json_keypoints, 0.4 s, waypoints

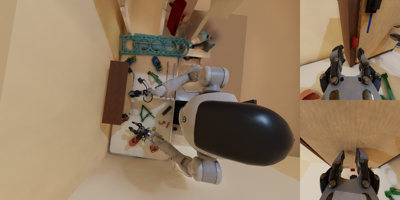R 498 -126 218, 99 16 0, 0 -1 -100, 33. L 459 132 193, 92 -38 10, -38 -92 1, 40. Camera 323 -55 1189, 1 -4 -100, -99 -12 0
{"right": {"points": [380.0, -145.5, 218.3, 498.6, -125.9, 244.4, 498.4, -126.2, 191.1]}, "left": {"points": [348.7, 177.3, 180.6, 447.3, 103.8, 193.3, 470.5, 159.4, 192.9]}}

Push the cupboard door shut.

{"right": {"points": [385.7, -142.6, 217.9, 504.5, -125.4, 244.4, 504.4, -125.2, 191.1]}, "left": {"points": [349.4, 176.7, 180.7, 448.1, 103.4, 193.4, 471.1, 158.6, 193.0]}}
